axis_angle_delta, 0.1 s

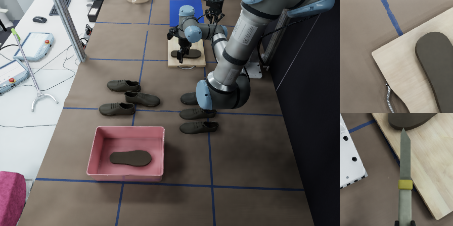R 153 -251 102, 12 23 -97, 88 -47 0, 17. L 339 52 76, 0 0 -100, -45 -89 0, 82. Camera 382 1123 1031, 2 -57 -82, -100 -3 -1

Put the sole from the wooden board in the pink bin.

right position: 0.0 0.0 0.0; gripper: 0.0
left position: 0.8 -5.7 -1.2; rotation: 0.00 0.00 1.00 17.5
